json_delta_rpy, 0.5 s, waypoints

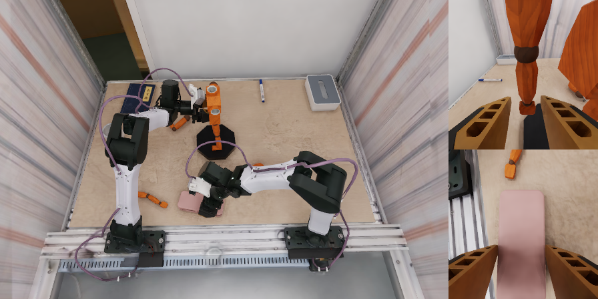R 129 70 38, -2 52 -85, 97 -20 -14, 68. L 467 28 144, 6 -99 -14, -100 -6 -1, 43. Camera -171 4 939, 50 -1 -87, -2 -100 0

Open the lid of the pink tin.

{"right": {"position": {"x": -4.3, "y": 1.2, "z": 11.3}, "rotation": {"roll": 3.5, "pitch": 17.9, "yaw": 1.5}, "grip": 0.69}, "left": {"position": {"x": -0.4, "y": 0.5, "z": -0.4}, "rotation": {"roll": 0.1, "pitch": 0.2, "yaw": 0.5}, "grip": 0.45}}
